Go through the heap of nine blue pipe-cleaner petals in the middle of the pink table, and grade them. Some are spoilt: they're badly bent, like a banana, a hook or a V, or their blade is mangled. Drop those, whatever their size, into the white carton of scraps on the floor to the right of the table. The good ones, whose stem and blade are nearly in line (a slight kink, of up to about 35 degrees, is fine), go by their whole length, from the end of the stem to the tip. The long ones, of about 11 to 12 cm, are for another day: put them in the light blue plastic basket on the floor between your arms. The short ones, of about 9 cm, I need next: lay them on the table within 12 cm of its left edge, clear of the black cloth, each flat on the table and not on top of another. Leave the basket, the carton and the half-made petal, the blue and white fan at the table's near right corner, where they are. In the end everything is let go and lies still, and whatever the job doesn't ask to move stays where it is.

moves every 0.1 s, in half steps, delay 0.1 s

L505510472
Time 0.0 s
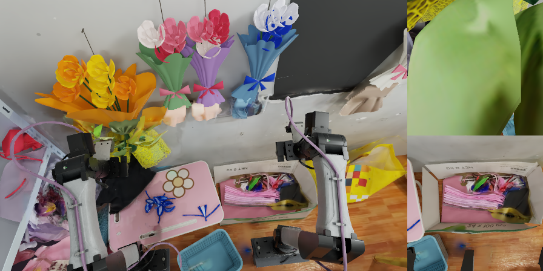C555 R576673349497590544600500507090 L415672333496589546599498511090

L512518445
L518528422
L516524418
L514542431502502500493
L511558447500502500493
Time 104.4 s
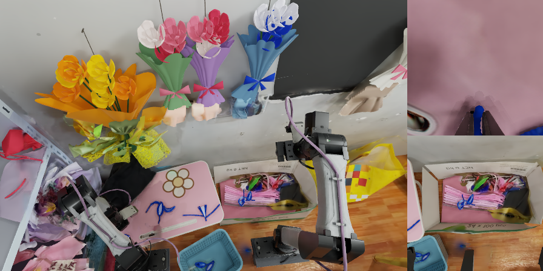C555 R576673349497590544600500507090 L389790311500600500571500430006

hold
L502500500500500498514
L500500500500500498514
L502500500500500498511
hold
L505500497
L505500497
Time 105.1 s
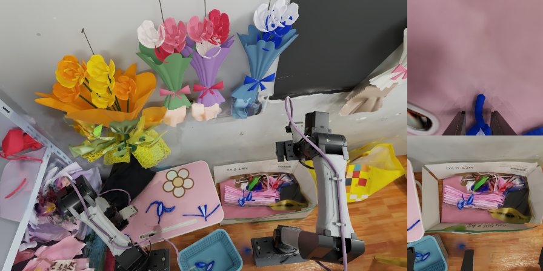C555 R576673349497590544600500507090 L389790311500600500571500430018

L505480497
L504460499
L515412495
L521370496
L527344495
L536342490
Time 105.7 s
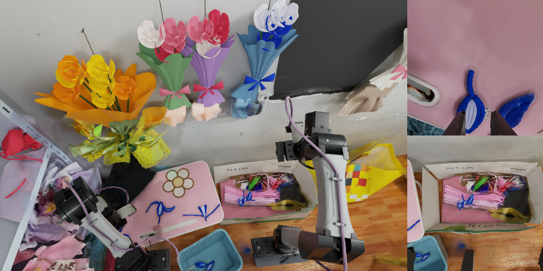C555 R576673349497590544600500507090 L390781310500600500571500430018

L546370482495498495505
L551394472492498490505
L546440469490496488500
L533470475492496490500
L521488485495498493500
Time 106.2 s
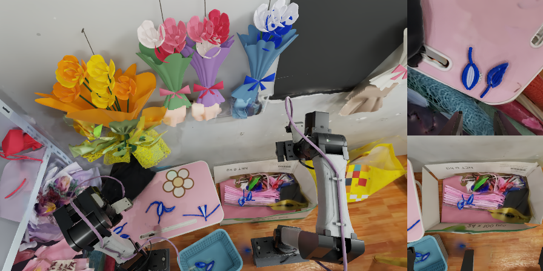C555 R576673349497590544600500507090 L394755309499600502571502430023

L513492496
L508490501
L505490505
L503492505
L503494507
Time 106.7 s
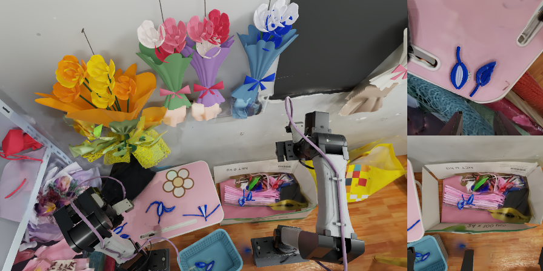C555 R576673349497590544600500507090 L396755307501600499571498430023

L501496504
hold
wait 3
L502502500
L505502505500496502500
L508504512500492502500
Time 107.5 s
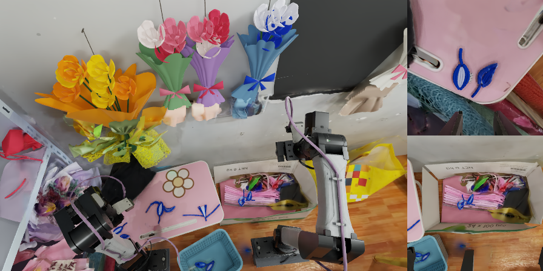C555 R576673349497590544600500507090 L396754308501600500572499430023

L513504520500486502500
L516506527500480502500
L519508532500476502500
L522512538500470502500
L527516543500466502500
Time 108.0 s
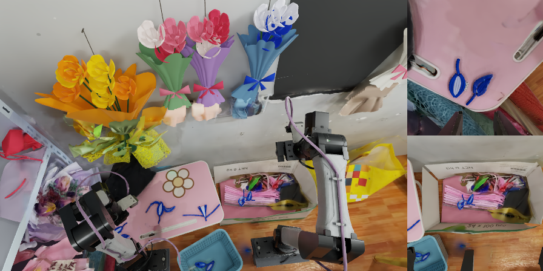C555 R576673349497590544600500507090 L400754311501600500576499434023

L530516550502462502500
L533516554503458505500
L535516557503456505500
L541518556504454503500
L543518554504452503500
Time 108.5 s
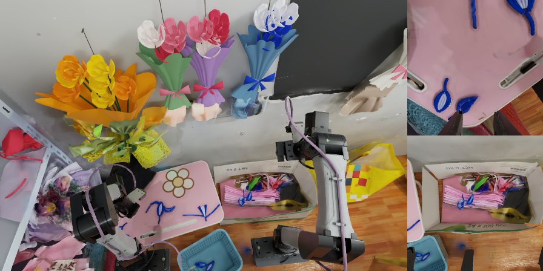C555 R576673349497590544600500507090 L411757319502600499587498451023

L548518551504450503500
L550518549504450503500
L551520545504452503500
L549520543504452503500
L548520539504456503500
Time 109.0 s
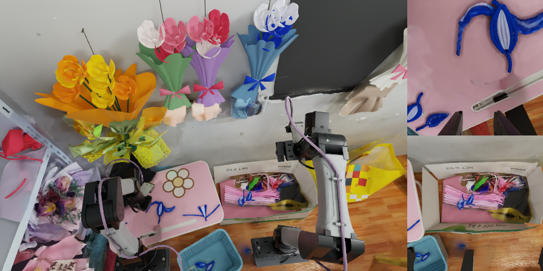C555 R576673349497590544600500507090 L423759325501600499596498473023

L546518536504458503500
L541516533506462503500
L536516528506466503500
L528514525504470503500
L520514524503476505500
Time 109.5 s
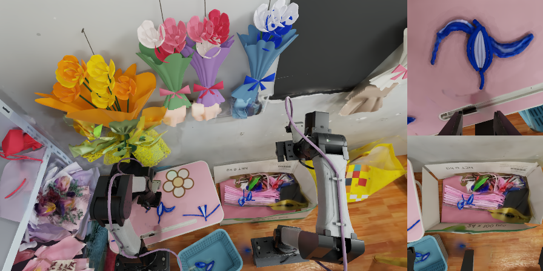C555 R576673349497590544600500507090 L433762328501600499600499492023

L512512522503482505500
L503510521503488505500
L497508520504492503500
L493508519504496503500
L493508517
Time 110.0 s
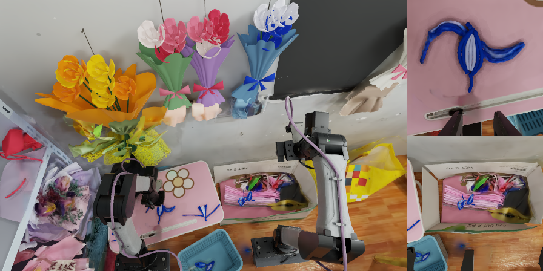C555 R576673349497590544600500507090 L436762328501600499600499501023

L493508517
L495508515
L496504511
L497502506
L496500501
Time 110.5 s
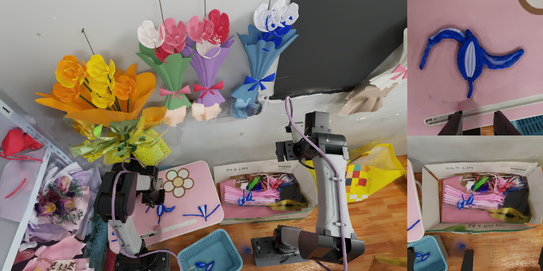C555 R576673349497590544600500507090 L436763331501600501600499501023

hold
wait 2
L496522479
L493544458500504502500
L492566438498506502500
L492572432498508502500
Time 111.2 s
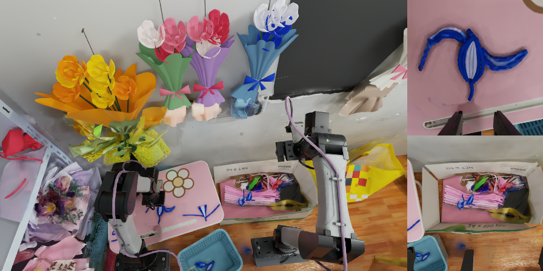C555 R576673349497590544600500507090 L436767327501600501600499501023

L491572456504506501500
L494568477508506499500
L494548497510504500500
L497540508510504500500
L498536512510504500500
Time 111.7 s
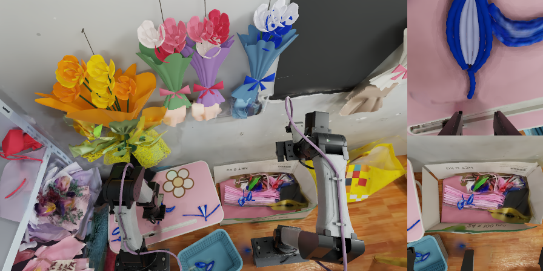C555 R576673349497590544600500507090 L435780317500600498600500498023

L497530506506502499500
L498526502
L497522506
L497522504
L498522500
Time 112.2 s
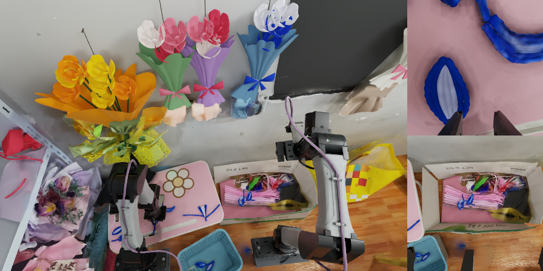C555 R576673349497590544600500507090 L435786318500600500600500498023

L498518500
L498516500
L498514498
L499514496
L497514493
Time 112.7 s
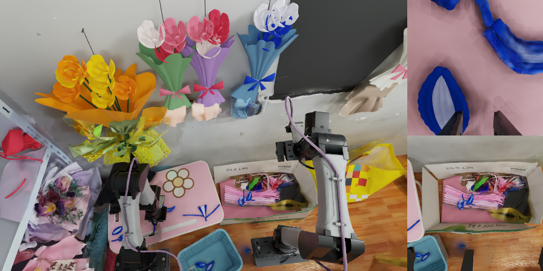C555 R576673349497590544600500507090 L435790318500600501600500498023

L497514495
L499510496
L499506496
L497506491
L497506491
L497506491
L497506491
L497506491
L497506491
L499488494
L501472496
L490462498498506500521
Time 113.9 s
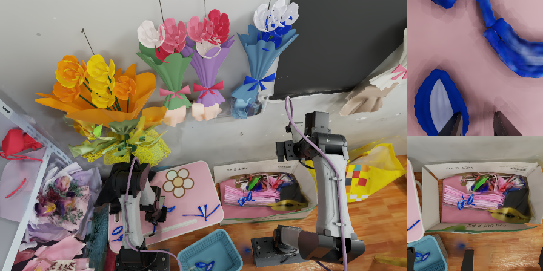C555 R576673349497590544600500507090 L435791318500600501600500498023

L482452501500510500521
L468466497498508500525
L461482489494506501515
L472494483494506501508
L484504489496508499500
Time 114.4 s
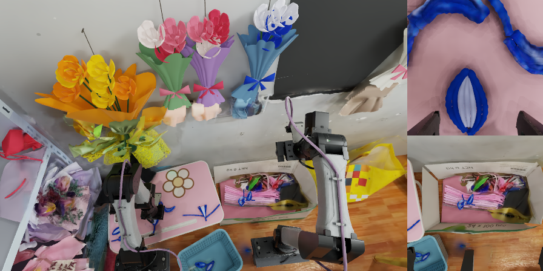C555 R576673349497590544600500507090 L430785320500600503600500497057

L493512493496508499500
L495512493498506500500
L497518493
L497516493
L497516493
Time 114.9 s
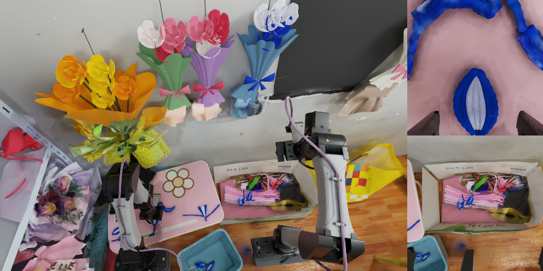C555 R576673349497590544600500507090 L429787320500600501600500494057

L497516495
L499516496
L499512496
L499512496
L499510496
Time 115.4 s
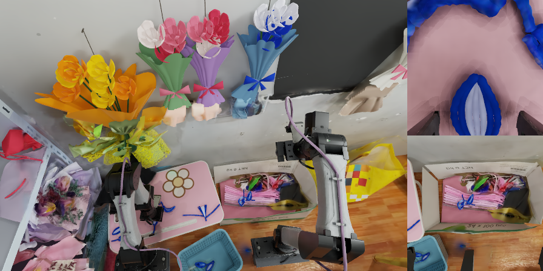C555 R576673349497590544600500507090 L429790319500600501600500494057

L499510496
L499506494
L499502494
L499502494
L497502491
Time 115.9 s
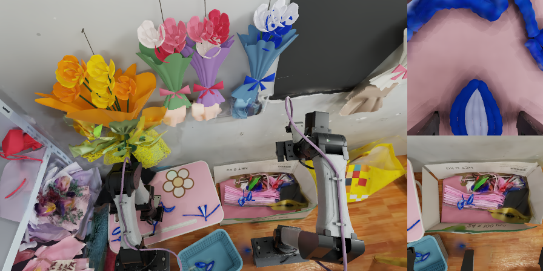C555 R576673349497590544600500507090 L429791320500600502600500494057

L497502491
L499502492
L499500492
L501500492
L501500494
L501500496
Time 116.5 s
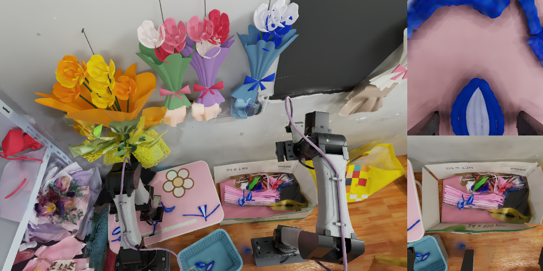C555 R576673349497590544600500507090 L428792319500600502600500493057

hold
hold
L500500498498498500460
L500500500498498500460
L500500500498498500461
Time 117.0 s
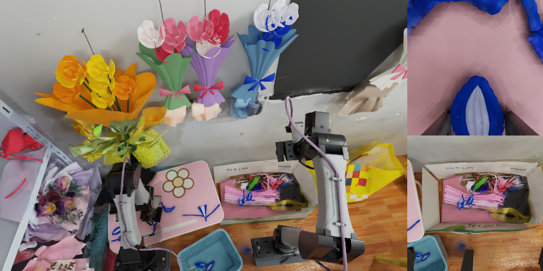C555 R576673349497590544600500507090 L428792319500600502600500493037

L502500500498500498465
L502500500500500498465
L502500500500500498465
L502492500
L502486500
L502456500
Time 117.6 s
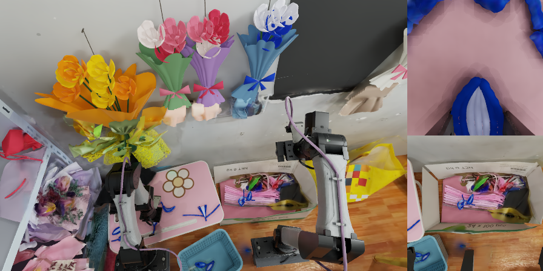C555 R576673349497590544600500507090 L428792318500600501600500494035

L504426501
L516394499
L530380491
L542394471
L548412456492498499490
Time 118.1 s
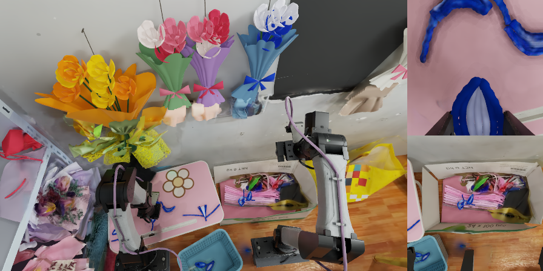C555 R576673349497590544600500507090 L430776320499600505600501493035

L534450457490496498490
L518476465490494500490
L506492477492494499490
L504496487
L503496494
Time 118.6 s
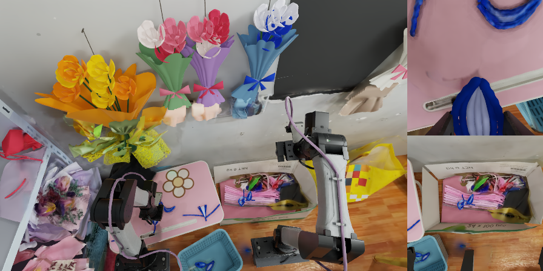C555 R576673349497590544600500507090 L435768315500600501600500493035

L504496499
L504496501
L504494503
L501496504
L501496504
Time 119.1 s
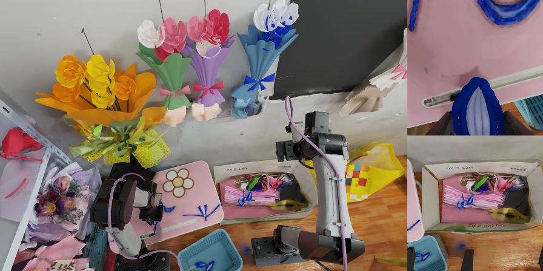C555 R576673349497590544600500507090 L435767314500600500600500495035

hold
hold
L523508486502508500490
L546516467502516500490
L564522456502522500490
L570524461504522501490
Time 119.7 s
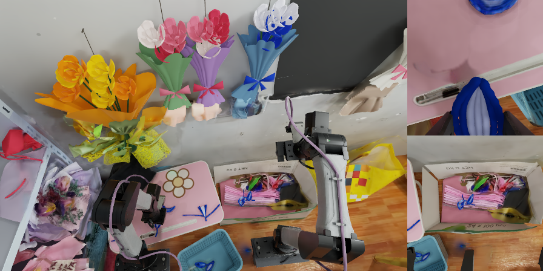C555 R576673349497590544600500507090 L438768311500600500600500490035

L570524471506518499490
L569528467506516499490
L568530461504514501490
L568530459504514501490
L570530461504514499490
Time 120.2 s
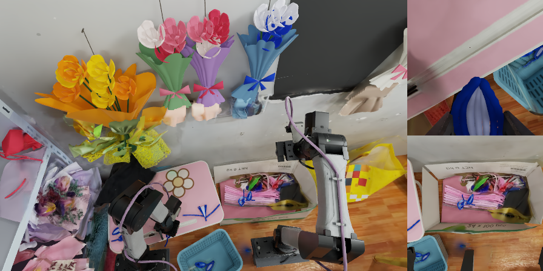C555 R576673349497590544600500507090 L455772300500600500595500468035

L570530461504512499490
L570530461502512498490
L574530462502512498490
L577528465505512497490
L578528463505514497490
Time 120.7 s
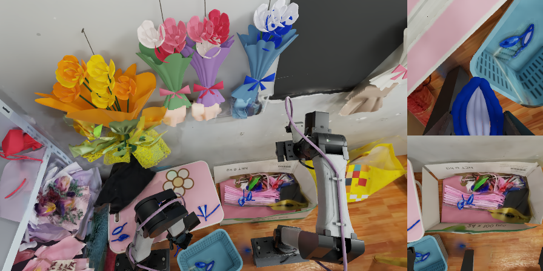C555 R576673349497590544600500507090 L469777289500600500588500453035

L572530460502514498490
L570532459502514500490
L568536457502516500490
L566538457502518502490
L558548459500520502490
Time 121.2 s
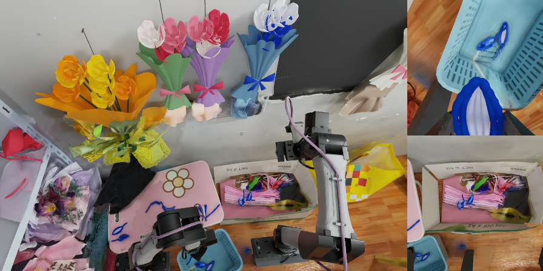C555 R576673349497590544600500507090 L483782281502600501581499441035

L551556464501522504490
L535572472501514506490
L528584477501508504490
L525588484
L517590493
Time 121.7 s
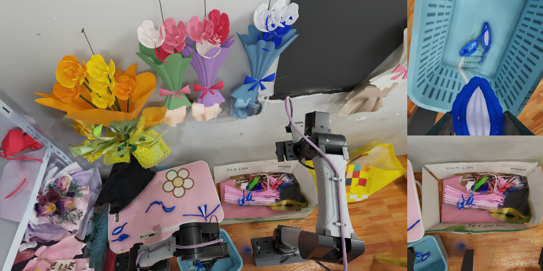C555 R576673349497590544600500507090 L495794273501600500572499431035

L516592499
L511596504
L508600503
L505600505
L505600505
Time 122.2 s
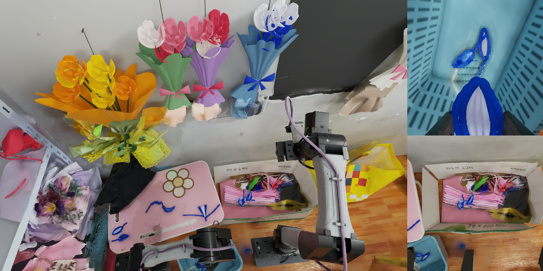C555 R576673349497590544600500507090 L498812272500600500572500431035

L503598507
L501600506
L497600506
L493600505
L489598504
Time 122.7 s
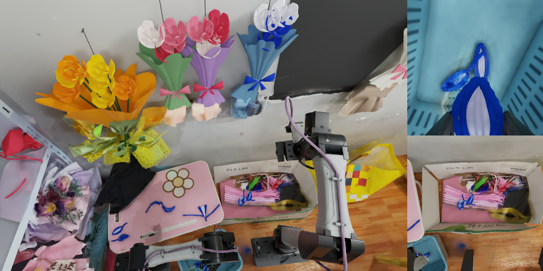C555 R576673349497590544600500507090 L501830273502600500572499431035

L487592504
L485572505
L481560505
L477552504
L475552504
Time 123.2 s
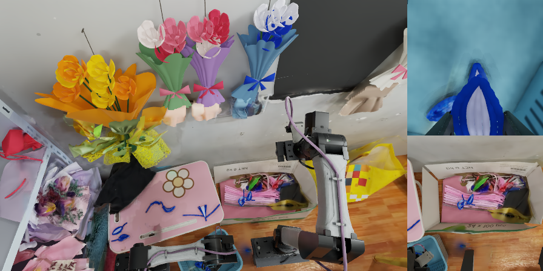C555 R576673349497590544600500507090 L504844273504600500572497431035

L469550505501502508490
L465544504501502508490
L467538504501502508490
L467534502501502508490
L469534503501502506490
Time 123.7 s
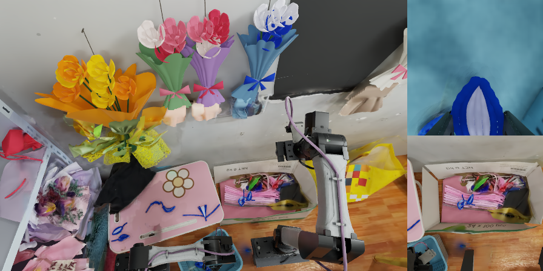C555 R576673349497590544600500507090 L504850273504600500572497431035

L467534502501502506490
L465534502501502508490
L465528502501502508490
L467522502501502506490
L467516502501502506490
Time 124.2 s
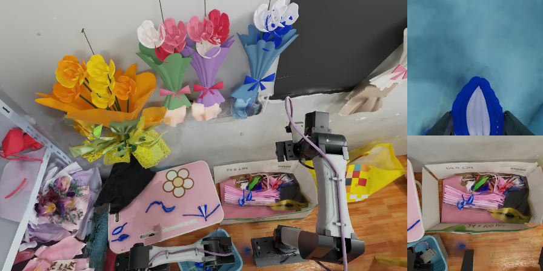C555 R576673349497590544600500507090 L504853273504600500572497431035

L467516502501502506490
L467516502501502506490
L467516502501502506490
L471516503501502506490
L481510503
L495504503
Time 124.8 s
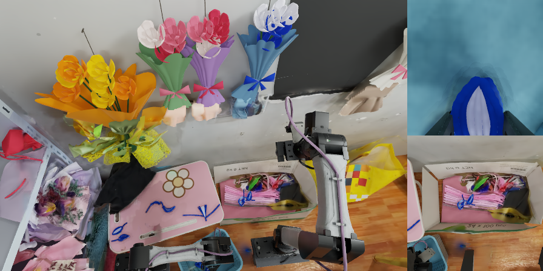C555 R576673349497590544600500507090 L500855273501600500572499431035

L506498503
L508498503
L506498503
L504498503
hold
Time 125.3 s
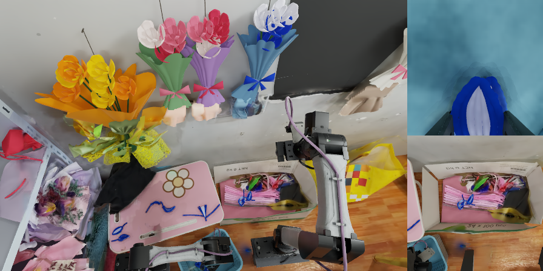C555 R576673349497590544600500507090 L500855273501600500571499430035

hold
hold
L502498502500498500514
L502498502500498500514
L502498500500498500513
hold
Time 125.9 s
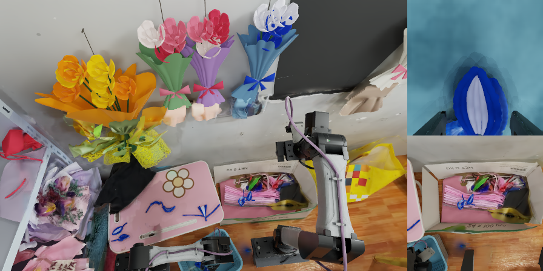C555 R576673349497590544600500507090 L500855274501600500572500430047

hold
hold
L502478500
L502458500
L505410497
L517374497501500492500
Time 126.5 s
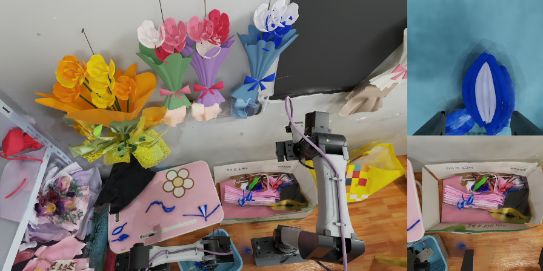C555 R576673349497590544600500507090 L496852273497600500572502430048

L529350497502500488500
L539348499503500484500
L535352496502500486500
L521354494502500488500
L512356490501500492500
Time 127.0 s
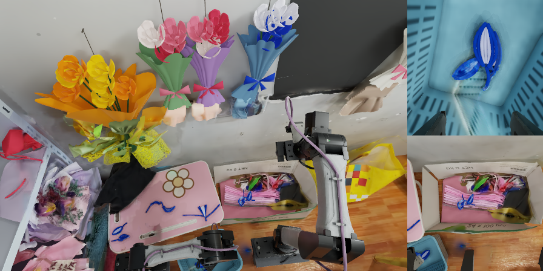C555 R576673349497590544600500507090 L496822273499600500572501431048

L502354488
L491356494
L480358501
L464380518500498502500
L448402530499496504500
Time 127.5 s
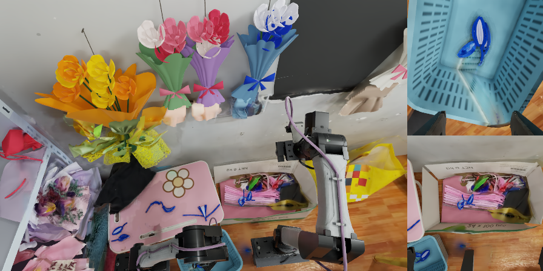C555 R576673349497590544600500507090 L495792272503600501572499431048

L431436545499494506500
L426456550499494506500
L432470551499498504495
L440476555500500500495
L445478558500502498495
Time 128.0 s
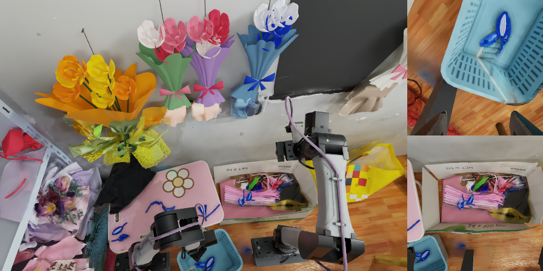C555 R576673349497590544600500507090 L481780282500600500578500438045

L447480560501502496500
L449480560501504496500
L449482560501506496500
L447482560500506498500
L445482560500506498500
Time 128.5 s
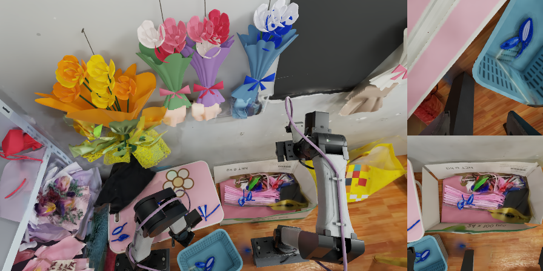C555 R576673349497590544600500507090 L468776295500600500583500445042

L441480557500506498495
L441480557500508498495
L441480557500508498495
L445482560500508498500
L448480566502508498500
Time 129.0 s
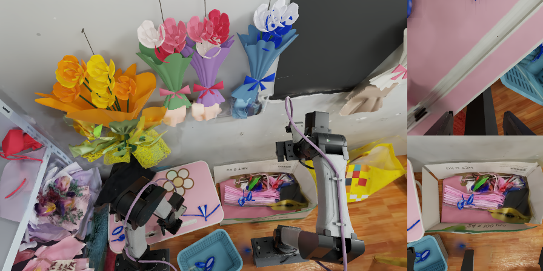C555 R576673349497590544600500507090 L456773305500600500586500450037

L448480568502508498500
L446478568502506498500
L446478566502506498500
L444478565502506498494
L444478563500504498494
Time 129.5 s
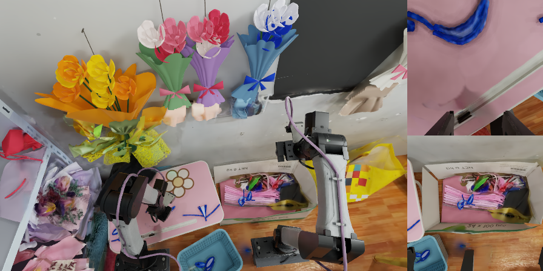C555 R576673349497590544600500507090 L441770319500600501589501454034

L442480563500504498495
L443482561498502498500
L446488554
L452492544494502497500
L464496532494504497500
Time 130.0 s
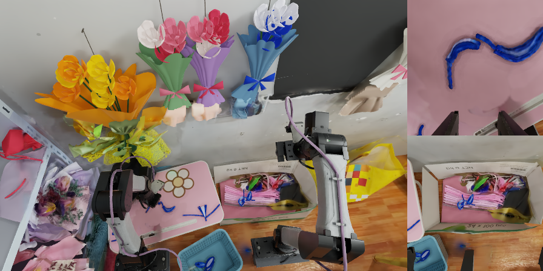C555 R576673349497590544600500507090 L428765333499600503591502458029

L471496525494502497500
L478498523494502497500
L480498523
L484500522
L487500518
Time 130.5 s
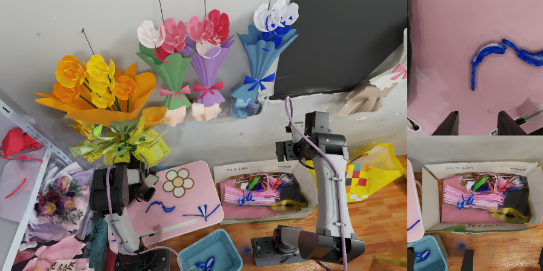C555 R576673349497590544600500507090 L422764338499600501591501459029

L489502516499502496500
L493502515
L493502517501500496495
L493502517501502496495
L491502519
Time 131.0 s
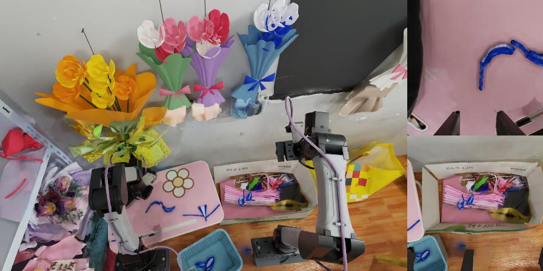C555 R576673349497590544600500507090 L419763340499600500591501460025

L495502515
L500504512
L504504511
L504504511
L504504511
